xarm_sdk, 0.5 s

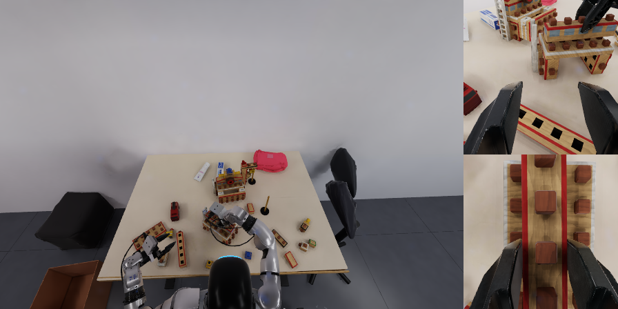R 332 56 120, 24 42 -87, 85 -53 -2, 31. L 227 265 159, 70 -67 -24, -69 -72 2, 45. Camera -61 -8 1004, 70 1 -72, 2 -100 1
right.set_servo_cartesian([331.6, 55.7, 120.1, -178.6, -29.0, 57.1])
right.set_gripper_position(325)
left.set_servo_cartesian([227.3, 265.5, 159.1, 176.2, -76.0, -40.1])
left.set_gripper_position(473)

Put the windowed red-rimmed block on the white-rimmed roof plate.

right.set_servo_cartesian([340.4, 53.5, 124.4, -180.1, -29.9, 56.5])
right.set_gripper_position(0)
left.set_servo_cartesian([228.0, 271.3, 161.0, 179.2, -75.8, -41.9])
left.set_gripper_position(480)
